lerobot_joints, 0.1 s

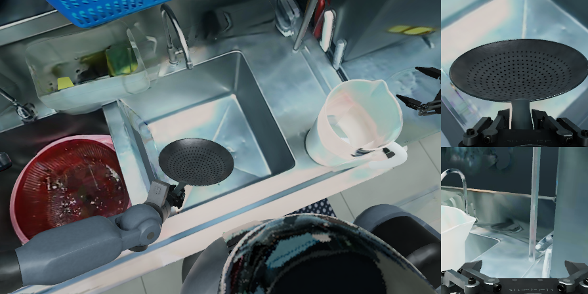R joints -101 50 98 87 40 -12 -80, 301 -564 203, 84 47 -27, 49 -87 0, 103. L joints 159 35 -76 -125 -89 12 -36, 319 105 -100, 35 -33 -88, -66 -75 1, 29. Camera 111 38 882, 28 -11 -95, -37 -93 0
{"right_j1.pos": -100.9, "right_j2.pos": 49.5, "right_j3.pos": 98.5, "right_j4.pos": 87.0, "right_j5.pos": 39.7, "right_j6.pos": -12.3, "right_j7.pos": -80.4, "right_grip.pos": 100, "left_j1.pos": 159.0, "left_j2.pos": 35.4, "left_j3.pos": -76.1, "left_j4.pos": -124.8, "left_j5.pos": -89.0, "left_j6.pos": 12.1, "left_j7.pos": -35.7, "left_grip.pos": 28}

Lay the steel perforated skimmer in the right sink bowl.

{"right_j1.pos": -100.9, "right_j2.pos": 49.5, "right_j3.pos": 98.5, "right_j4.pos": 87.0, "right_j5.pos": 39.7, "right_j6.pos": -12.3, "right_j7.pos": -80.4, "right_grip.pos": 100, "left_j1.pos": 157.5, "left_j2.pos": 37.4, "left_j3.pos": -73.0, "left_j4.pos": -123.9, "left_j5.pos": -89.4, "left_j6.pos": 10.1, "left_j7.pos": -35.6, "left_grip.pos": 0}
